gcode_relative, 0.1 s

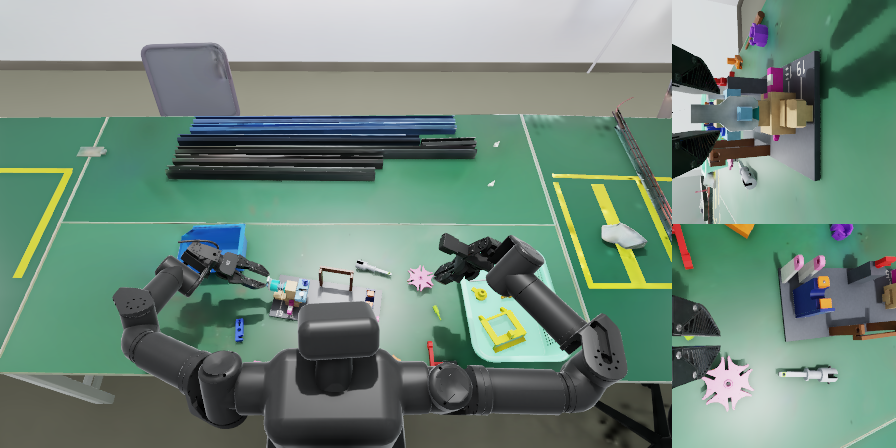R 388 -321 233, 12 41 -91, 96 -27 1, 10. L 409 246 140, -13 -85 -51, 99 -15 0, 35. Camera -161 -12 1384, 54 1 -84, 1 -100 -1

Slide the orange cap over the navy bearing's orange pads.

T1 G91 G1 X-6.0 Y1.4 Z-4.4 A0.9 B-0.7 C-0.5 S47.2
T2 G91 G1 X0.7 Y7.6 Z4.3 A0.0 B0.0 C0.0 S36.4
